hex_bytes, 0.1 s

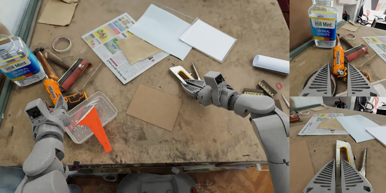R 204 744 389, -48 64 60, 78 0 63, 15. L -320 680 272, -32 60 73, 89 -8 45, 52. Camera 762, 3 92 40, 100 -3 0

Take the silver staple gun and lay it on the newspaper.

800800800800800800C597E78038618008008008E7
